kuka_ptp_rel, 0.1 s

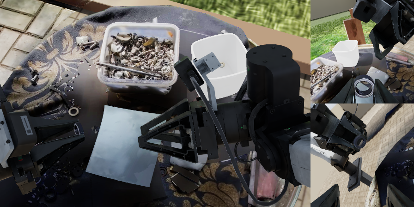R joints 22 98 48 24 -76 21, 272 -19 175, -18 98 -11, 69 4 -72, 50. L joints -23 66 19 38 36 13, 264 89 185, 50 -86 -12, -86 -49 -13, 21. Camera 14 -54 699, 51 5 -86, 8 -100 -1

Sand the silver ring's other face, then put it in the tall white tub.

R: PTP_REL {A1 0.54, A2 0.83, A3 -1.41, A4 9.12, A5 -0.12, A6 9.13}
R: GRIP(49.6)
L: PTP_REL {A1 0.64, A2 2.17, A3 -0.33, A4 5.34, A5 3.09, A6 0.16}
L: GRIP(16.0)
